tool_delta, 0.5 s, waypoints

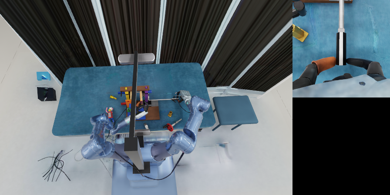R 265 1191 627, -49 87 1, -4 -3 100, 17, tips 3 103 107, -8 120 133, -13 79 74, -29 85 66, -47 88 59. L -44 1087 546, -7 -7 100, 100 -2 7, 31, tips -2 101 114, 14 131 135, 23 76 91, 36 82 75, 55 87 71. Camera 1265, -1 88 48, 100 1 0

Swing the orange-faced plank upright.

R500500500500500500483t500500500i500500500r500500500l500500500 L500500515500501500507t500500500r500500500
